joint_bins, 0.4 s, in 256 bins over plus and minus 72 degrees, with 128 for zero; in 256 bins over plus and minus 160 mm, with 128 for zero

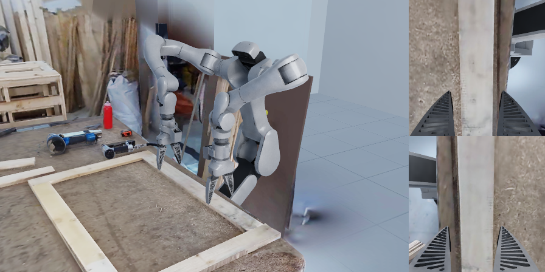R joints 51 -46 -137 -138 77 -59 9, 179 -177 49, -1 0 -100, 100 -2 -1, 104. L joints -57 57 146 -141 -56 57 -24, 188 225 52, 0 0 -100, -100 2 0, 104. Base. Camera 1047 1273 813, -56 -75 -34, -80 60 0

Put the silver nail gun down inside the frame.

140 115 123 127 132 122 132 208 113 130 129 124 127 130 116 224 128 128 128
